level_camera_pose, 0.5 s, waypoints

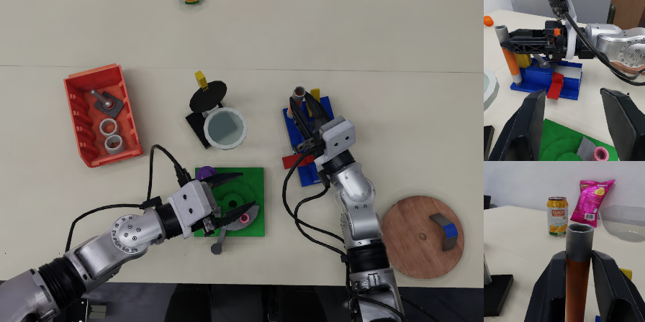R 95 738 265, -50 -7 86, 86 2 51, 19. L 1 708 110, 89 22 39, 41 -1 -91, 43. Camera 851, 0 98 21, 100 0 0
R524685316450493586586502551019 L500677278589522539541499409043

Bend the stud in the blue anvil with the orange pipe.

R524688316449493586586501551006
